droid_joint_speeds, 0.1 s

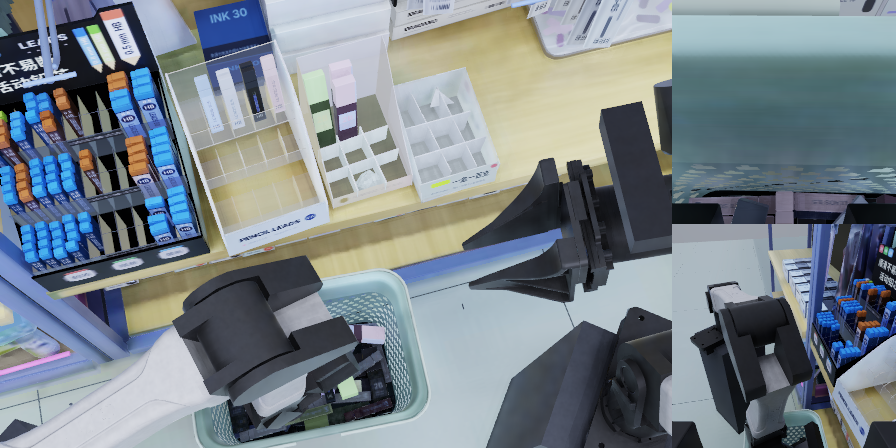R joints -50 41 39 -55 -72 -56, 119 -149 196, 8 96 -26, 100 -8 0, 31. L joints -21 166 61 29 -39 -66, 179 45 -298, 65 4 -76, 4 -100 -2, 20. Camera -51 0 775, 36 -6 -93, -17 -98 0

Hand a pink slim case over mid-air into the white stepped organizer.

[0.00, 0.00, 0.00, 0.00, 0.00, 0.00, 0.58, 0.00, 0.00, 0.01, -0.01, 0.00, 0.00, 0.72]
